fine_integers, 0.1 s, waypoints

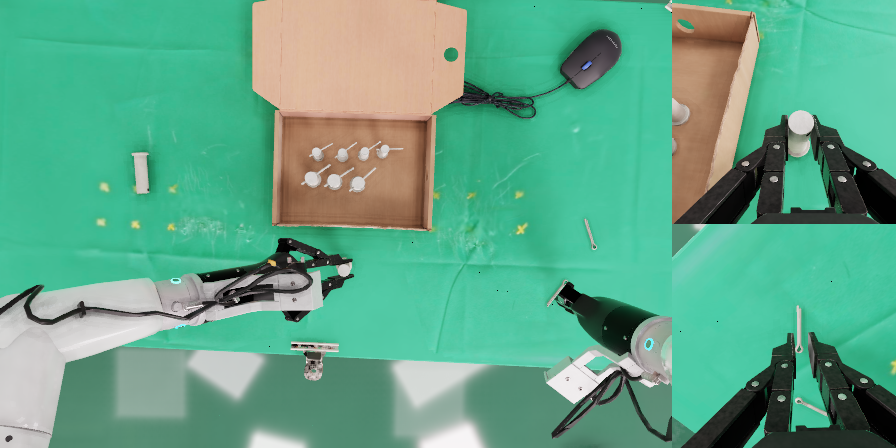R 308 -341 45, 0 0 -100, 60 80 0, 12. L 354 -3 49, 8 -74 -67, -99 -10 -1, 19. Camera 455 -1 871, -4 1 -100, 1 -100 -1
30811,-34080,4539,9830,29791,-14,1211,35369,-307,4918,18214,-16516,8225,1860

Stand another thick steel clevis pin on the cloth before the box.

30819,-34078,2540,9794,29799,-20,1114,35535,-304,4699,18204,-16527,8266,0
